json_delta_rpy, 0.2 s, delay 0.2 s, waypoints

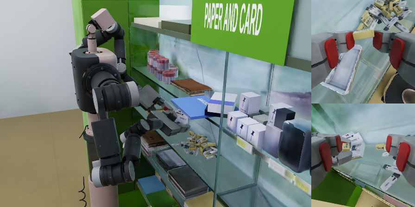R 426 -72 127, 72 62 -32, 46 -76 -46, 106. L 438 30 83, 58 -54 -61, -78 -58 -23, 39. Camera -225 -1331 744, 35 87 -34, 93 -38 0

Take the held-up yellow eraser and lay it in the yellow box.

{"right": {"position": {"x": -0.8, "y": 0.7, "z": 0.2}, "rotation": {"roll": -0.3, "pitch": 0.5, "yaw": 0.1}}, "left": {"position": {"x": 2.0, "y": 56.3, "z": -3.0}, "rotation": {"roll": 2.9, "pitch": 3.7, "yaw": 9.4}}}
